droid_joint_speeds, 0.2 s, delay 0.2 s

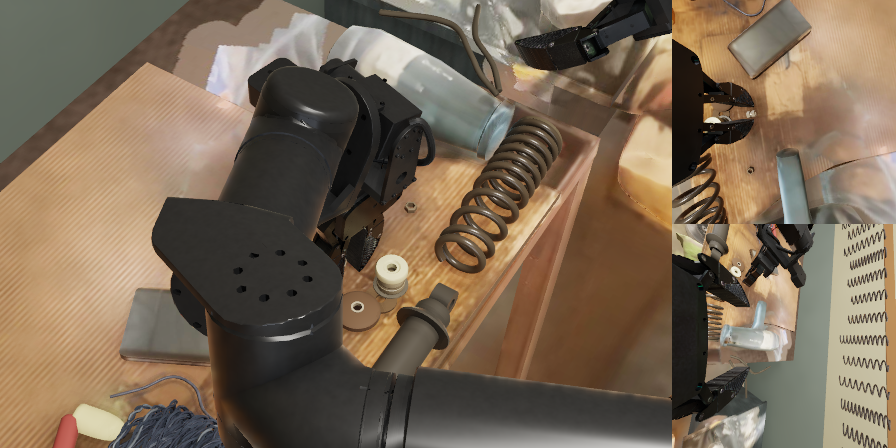R joints 10 -56 -27 -156 -124 54 -71, 374 -229 196, 81 12 -57, 16 -99 1, 105. L joints -93 23 -103 -90 161 32 70, 436 11 14, 10 -2 -99, -21 -98 0, 23. Camera 83 561 885, 35 -53 -78, -84 -55 0

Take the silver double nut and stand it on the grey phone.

[0.00, 0.00, 0.00, 0.00, 0.00, 0.00, 0.00, 0.00, 0.00, -0.01, 0.00, 0.01, 0.00, 0.01, 0.00, 0.77]
